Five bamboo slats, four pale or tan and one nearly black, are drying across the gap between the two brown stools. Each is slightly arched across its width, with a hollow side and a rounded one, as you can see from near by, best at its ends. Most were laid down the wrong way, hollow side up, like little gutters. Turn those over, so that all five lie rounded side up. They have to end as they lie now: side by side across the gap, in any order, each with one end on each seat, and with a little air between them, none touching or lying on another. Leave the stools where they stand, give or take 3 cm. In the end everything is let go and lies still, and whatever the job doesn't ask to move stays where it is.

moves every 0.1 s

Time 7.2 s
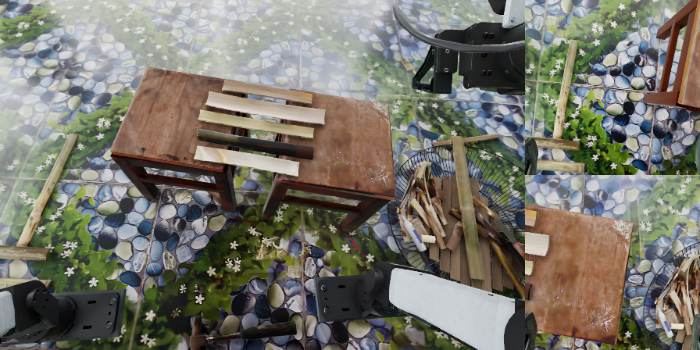C567 R570569315499589545600501501098 L401568308501589545600497505098

R495503498501493500460 L514505502502508499460
R489506496502485499460 L528510504504515498460
R489505496502486499480 L529509504504515498461
R486500496505482499500 L534505505507518498480
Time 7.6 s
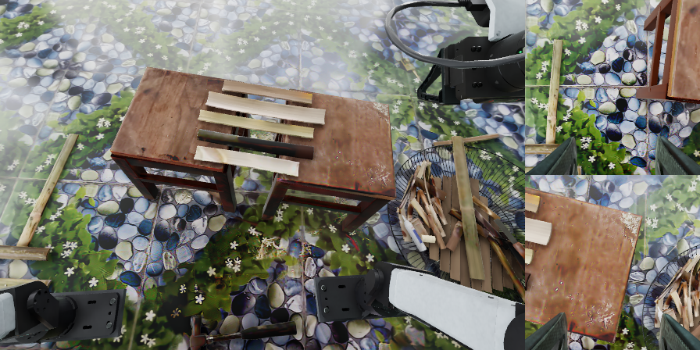C567 R569572314496590543600500509059 L407573308507590544600495494045

R484498496507480500500 L537504508509520497490
R484499496506482500500 L534504506507518497500
R483499496506480500500 L536504507508519497500
R482499496506479500500 L539505509509520497500
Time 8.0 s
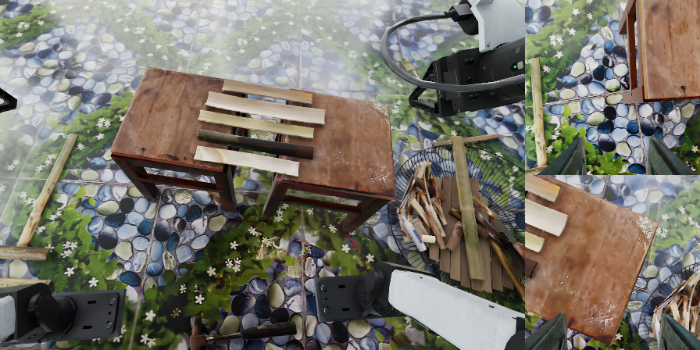C567 R566574312489589544597499525059 L417576309516588545597494477040

R483500496506481500500 L536505507508518497500
R481500495506480500500 L538504508508519496500
R479499494506478500500 L540504510509519496500
R480498495506480501500 L538504508508518496500
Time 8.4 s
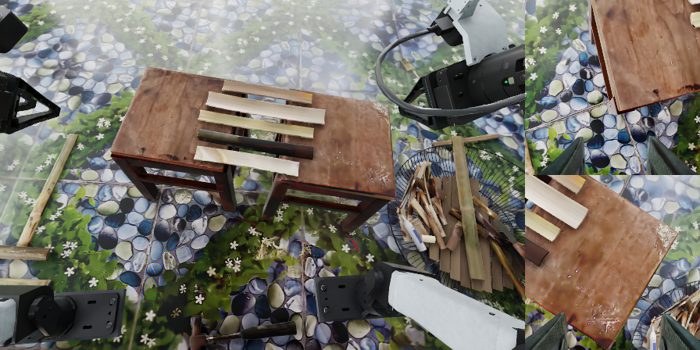C567 R562576311482588543591498542059 L429581311527585544591493459040

R480499494506479501500 L540504508508519496500
R479500494506478501500 L541503509509520495500
R481500494506479501500 L538503507508518495500
R479500494506478501500 L540505508508519495500
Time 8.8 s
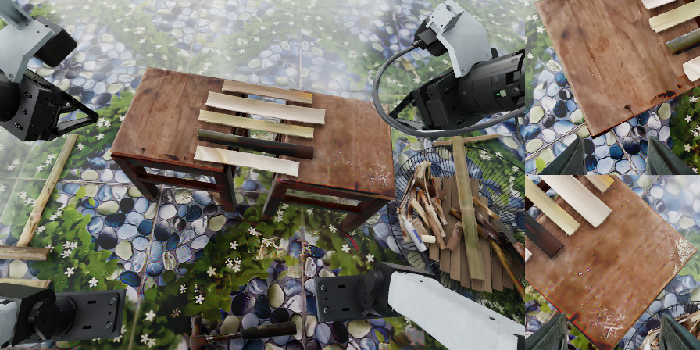C567 R558577310475587542582496557059 L440584312537582543582493443040

R479500493506477501500 L542507509508521495500
R480499493505480501500 L538507508507519496500
R480499492505479501500 L540508508507520496500
R478500491505477501500 L543508508507521495500
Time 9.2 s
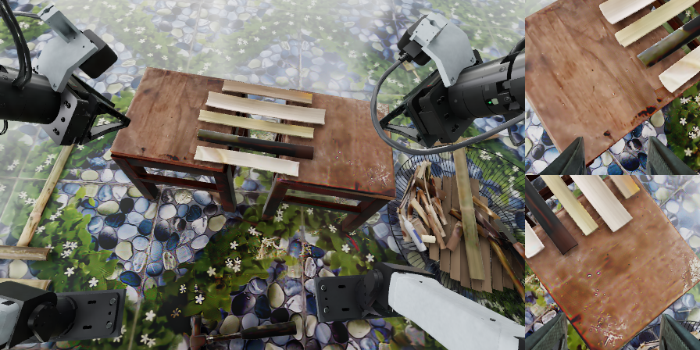C567 R554579309469587539570494571059 L451588313546580539570494428040

R481500491505480501500 L537506507507519495500
R480501491504479501500 L539508507507521495500
R479501490504477502500 L541508507507523495500
R481500491504480502500 L536505505506519495500
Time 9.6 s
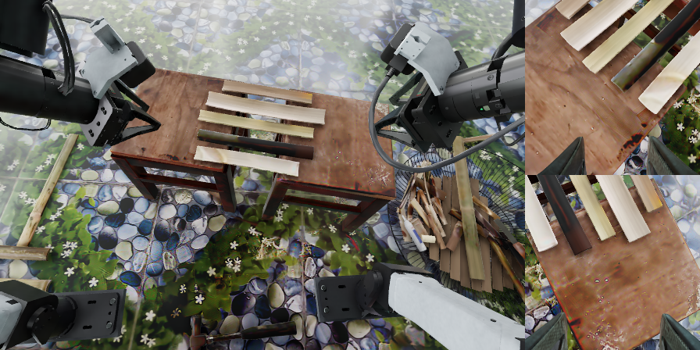C567 R550579308463586536556490582059 L462592315555577532555496416040

R481502490503479502500 L537507503506521495500
R480504490502476502500 L539507503508523494500
R478506490502473502500 L543509502508527494500
R479507490501473502500 L541511501507528494500
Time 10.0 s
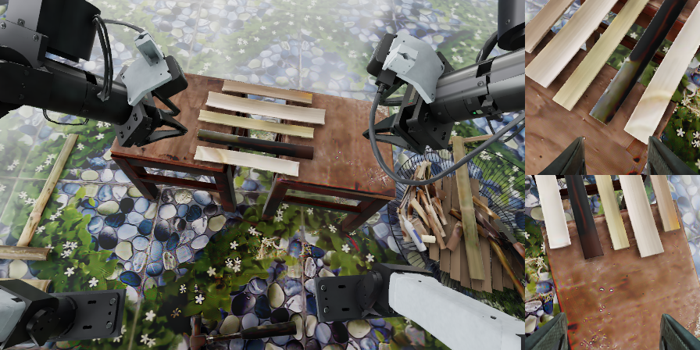C567 R546581308457585531537486592059 L473597315563574523536498407040

R482505491500479502500 L531505501506522494500
R484504491500480502500 L528498501507521493500
R485503491500481502500 L526493501508520493500
R486502492500482503500 L526492501508519493500
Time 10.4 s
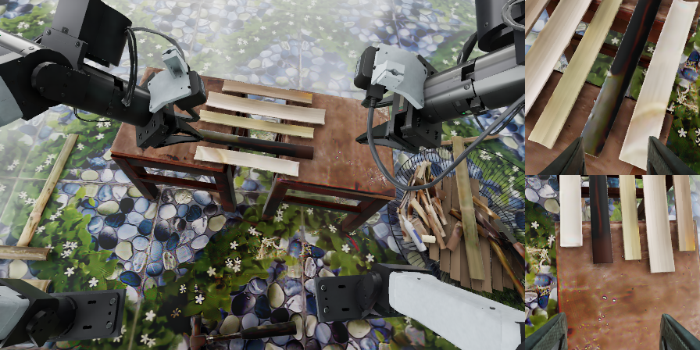C567 R543583307454585524520484597059 L479601316568572514519501402040

R487500492500485503500 L522494499506517494500
R490498493500489503500 L519494498505515494500
R491496493499493503500 L517494498505515494500
R492495493499495504500 L517494498504515494500
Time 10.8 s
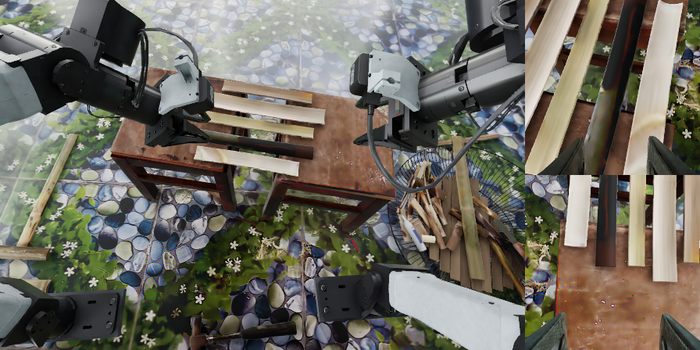C567 R542584307452585521512482598059 L482602316570571509508504400040

R492495494498496504500 L517495498504515494500
R493495494498497504500 L516496496503515495500
R494495495498498503500 L513495495502512495500
R496497496 L510494494501509496500
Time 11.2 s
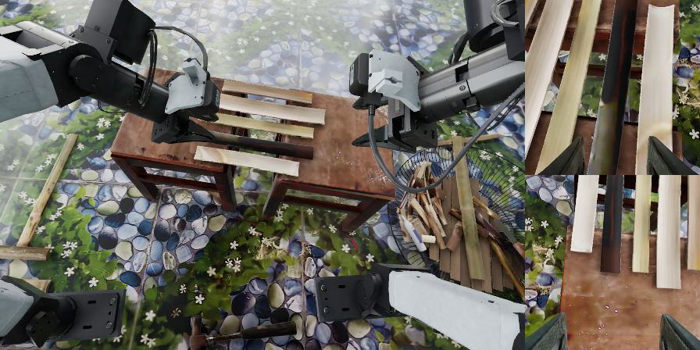C567 R541583306449584519510484598059 L485603316572569504497508400040

R497498498 L508494494500506496500
L507494494499505497500
L506494494498504497500
L506494495498504497500
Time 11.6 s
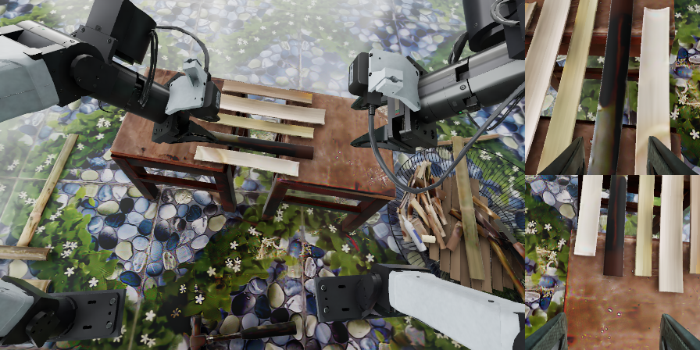C567 R540583306449584518509485598059 L486602316573568502495509401040

L505495496498503497500
L503498497498502498500
L502500497
hold
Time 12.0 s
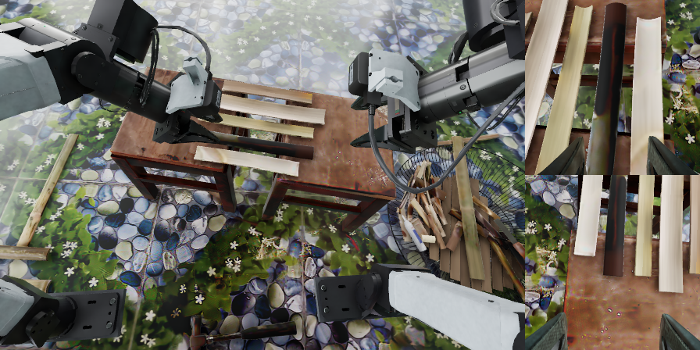C567 R540583306449584518509485598059 L487601315575566499492507401040

hold
hold
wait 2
L508506495501501501500
L514511491501503502500
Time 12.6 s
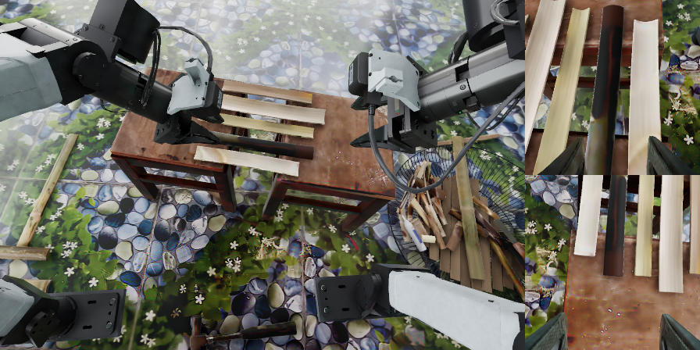C567 R540583306449584518509485598059 L489601314575566498491508401040

L518515489502504503500
L511515494501501503500
L505517496500499504500
L503516497500499504500
